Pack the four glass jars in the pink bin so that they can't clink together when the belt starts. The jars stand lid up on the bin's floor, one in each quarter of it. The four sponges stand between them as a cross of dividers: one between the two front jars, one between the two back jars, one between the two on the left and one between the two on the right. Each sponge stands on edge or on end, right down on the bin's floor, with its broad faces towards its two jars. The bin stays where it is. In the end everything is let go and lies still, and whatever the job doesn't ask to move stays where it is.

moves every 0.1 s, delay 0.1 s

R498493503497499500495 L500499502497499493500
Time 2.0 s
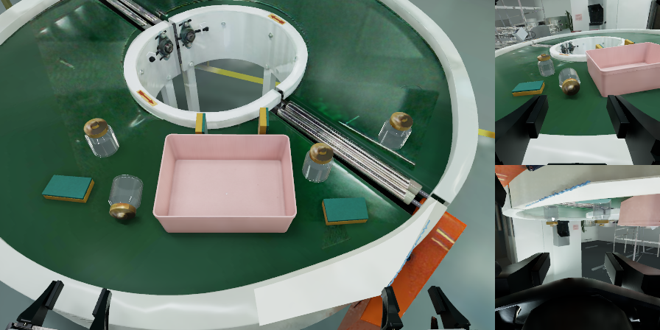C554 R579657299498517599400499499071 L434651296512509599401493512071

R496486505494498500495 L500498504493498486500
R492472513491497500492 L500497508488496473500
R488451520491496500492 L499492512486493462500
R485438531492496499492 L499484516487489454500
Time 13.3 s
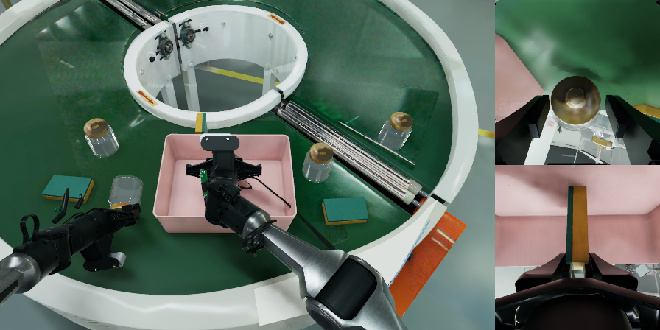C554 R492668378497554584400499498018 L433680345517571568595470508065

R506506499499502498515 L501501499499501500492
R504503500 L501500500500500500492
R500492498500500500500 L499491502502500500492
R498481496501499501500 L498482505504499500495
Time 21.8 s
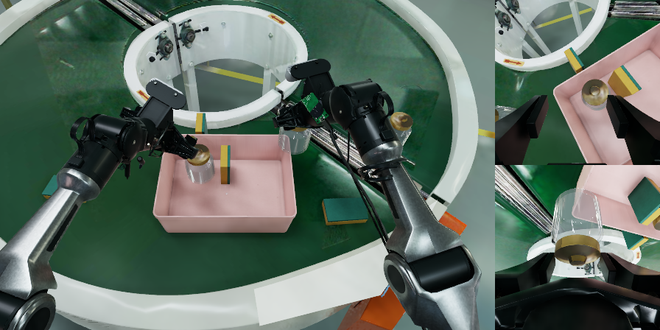C554 R529638382476577559408501461057 L465639374517572567415476547070

R453486491505488502500 L428543498487516549500
R462484491505490502500 L426547497484516549500
R473482493505493503500 L425546495481516548500
R480481494505494503500 L423544493478516547500
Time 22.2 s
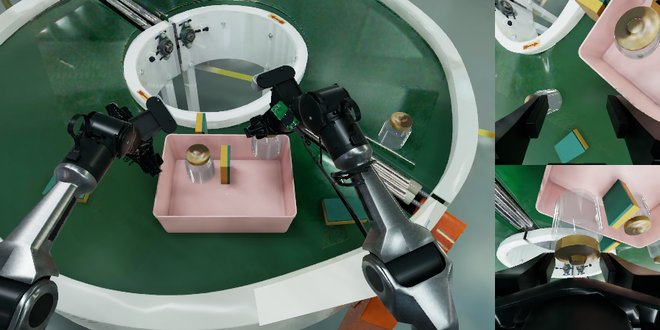C554 R513640380469577556414502449057 L443651374489581558452445568070

R488480496504496503500 L421542489474516547500
R492479498505498503500 L420540486472515547500
R495478498505499503500 L419535484469515546500
R497478498504499503500 L419530482467514545500
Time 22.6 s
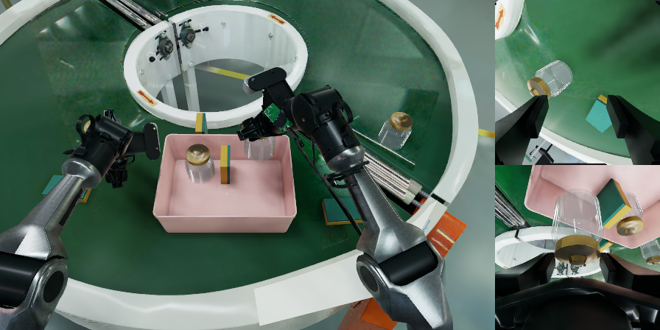C554 R511641379467577555415502447057 L424663373463581545494450586070

R497478498504499503500 L425525480467512541500
R498478498504499503500 L432518479469509537500
R498482498504499503500 L445510480475505529500
R499486498503500502500 L455505480479502523500
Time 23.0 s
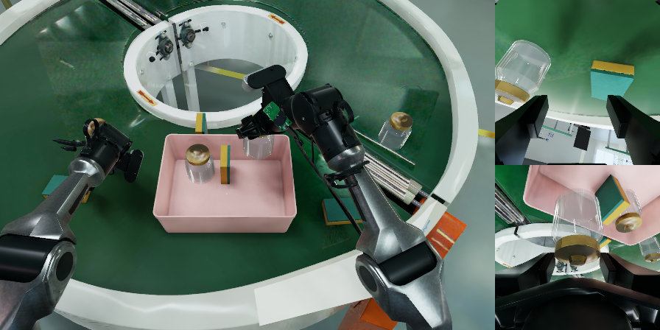C554 R510638379466576556415501447057 L407671372444576533523476594070

R500489499 L467500482485498517500
R500493500 L474497482489496513500
R500496501 L477496482492495511500
L478496482493494510500
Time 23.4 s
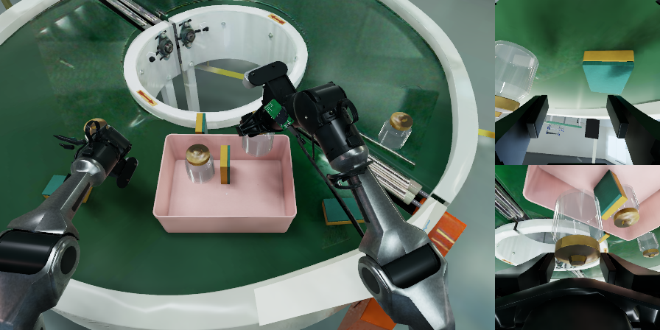C554 R510635379465574557415501447057 L404672372440574530528483595070

L478496482493494509500
L479496482493494509500
L482498483493495508500
L487499485494496506500
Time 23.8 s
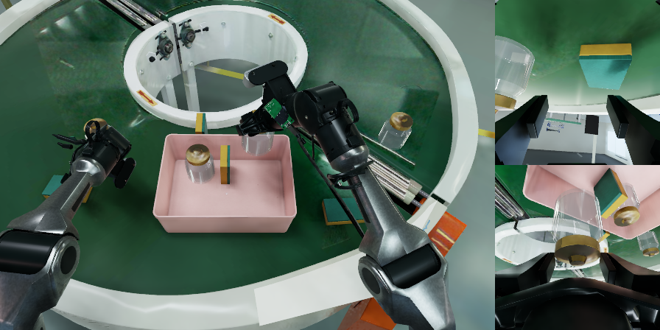C554 R510635379465574558415502447057 L402671370436572528527487595070

L491501489495497504500
L495502492497498502500
L498502496
L500501498
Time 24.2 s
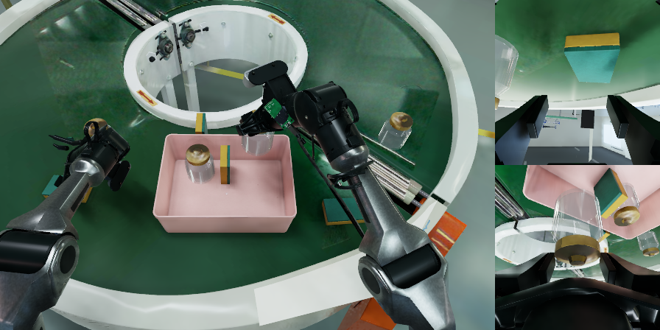C554 R510635379465574558415502447057 L399671368433570524525491596070

L500500499
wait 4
R499515501497499499500 L510507494499499499500
R498530503495499498500 L519514489498499499500
R497550504495499497500 L520525487496498499500
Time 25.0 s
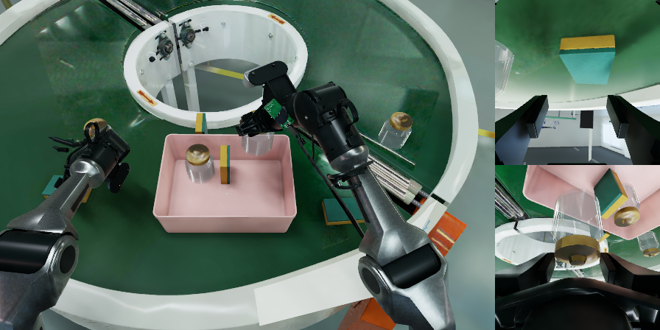C554 R510637379466575557415501447057 L400673366433571521524493597070

R496566505495499497500 L516531488496496500500
R496567504496499499500 L507530493496496500500
R496556502 L500528495496496501500
R496538501 L498520498497497501500
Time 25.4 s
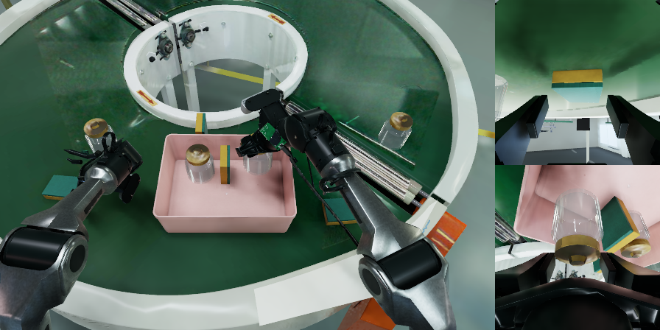C554 R511660380468579552415501447057 L403682363432572517521497598070

R496526501 L497514500499497501500
R496516500 L498507500
R497512499 L498502500
R497507498 L499501501500499500495
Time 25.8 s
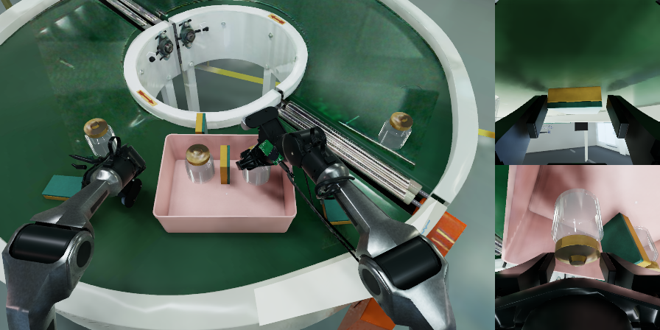C554 R510668380467578553416501446057 L403686363431571515520499598070

R498504498 L499501501500499499495
R498504497 L499501500500499499492
R498504497 L500501500500499500492
R498504497 L501501500500499500492
